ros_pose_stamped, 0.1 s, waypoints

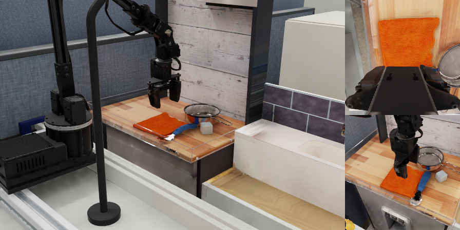R 249 -12 83, 3 2 -100, 100 2 3, 52. Camera -348 -695 394, 63 69 -36, 74 -67 0
pose: {position: {x: 0.2487, y: -0.0120, z: 0.0831}, orientation: {x: 0.701, y: 0.713, z: 0.016, w: 0.004}}
gripper: {position: 0.0516}

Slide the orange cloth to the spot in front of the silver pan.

finished: true
